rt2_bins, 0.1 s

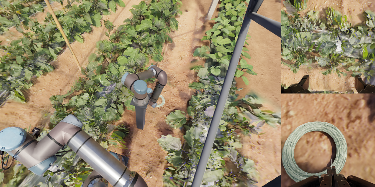R -85 -690 212, -26 -17 -95, -53 85 -1, 2. L 366 362 1214, 46 -1 -89, -1 100 -1, 88. Camera -215 348 1941, 17 -52 -83, -95 -32 0

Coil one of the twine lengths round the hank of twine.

0 125 129 125 127 129 127 255 128 128 128 128 128 128 0
